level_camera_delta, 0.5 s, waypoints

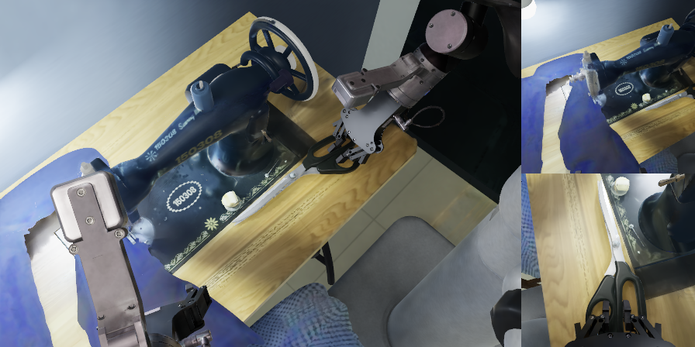R 131 765 425, -57 77 -30, -47 -1 88, 16. L -108 543 118, -18 84 52, 93 -3 36, 71. Camera 783, 0 89 45, 100 0 0

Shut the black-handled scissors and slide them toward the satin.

R487494476500500500493
